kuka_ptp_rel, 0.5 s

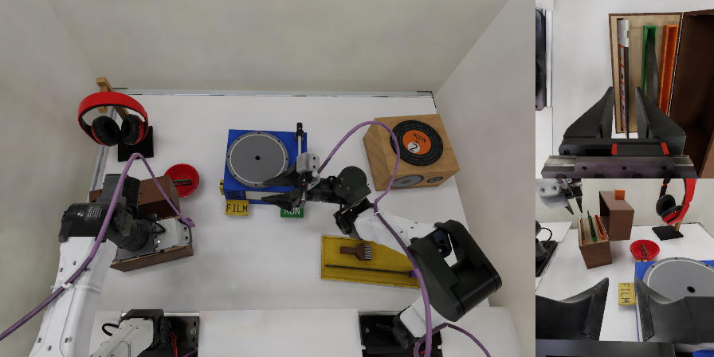R joints 29 104 48 62 -55 4, 313 35 191, 9 99 5, 100 -9 0, 36. L joints 0 69 63 -81 0 78, 182 342 164, 6 0 -100, 97 22 6, 24. Camera 35 49 887, 41 -2 -91, -1 -100 2

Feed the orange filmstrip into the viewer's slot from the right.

R: GRIP(35.8)
L: PTP_REL {A1 -0.09, A2 -0.31, A3 -0.86, A4 0.56, A5 0.02, A6 -0.09}
L: GRIP(24.7)
